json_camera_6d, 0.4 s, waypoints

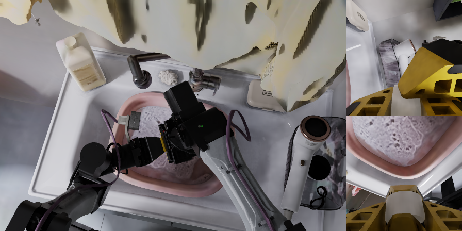R -12 69 900, -37 23 90, 28 95 -12, 35. L -12 68 907, 95 -28 9, 5 -13 -99, 19. Camera 1085, 0 -31 -95
{"right": {"position": [-0.012, 0.069, 0.900], "rotation": [0.887, -0.208, 0.413, 0.281, 0.952, -0.123], "gripper": 0.035}, "left": {"position": [-0.012, 0.068, 0.907], "rotation": [-0.292, -0.951, 0.106, 0.053, -0.127, -0.991], "gripper": 0.019}}

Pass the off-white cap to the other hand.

{"right": {"position": [-0.013, 0.069, 0.903], "rotation": [0.885, -0.208, 0.416, 0.282, 0.951, -0.124], "gripper": 0.000}, "left": {"position": [-0.012, 0.069, 0.909], "rotation": [-0.295, -0.949, 0.110, 0.058, -0.133, -0.989], "gripper": 0.017}}
